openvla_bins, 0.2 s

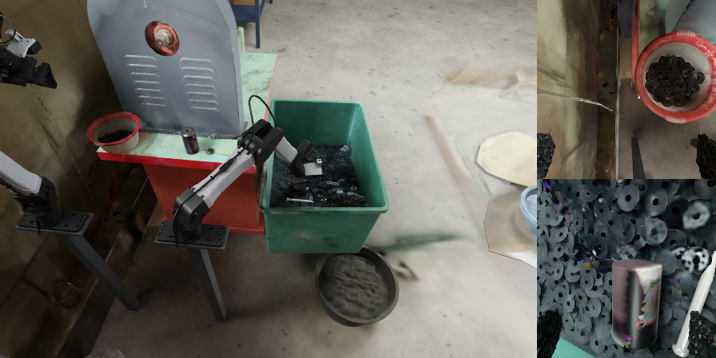R 153 -5 1381, 28 31 91, 11 93 -35, 84. L -683 -284 915, 4 21 98, 99 9 -6, 94. Camera 1258, 0 -66 -75

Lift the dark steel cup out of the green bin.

133 135 146 132 128 126 228 128 128 128 128 128 128 255
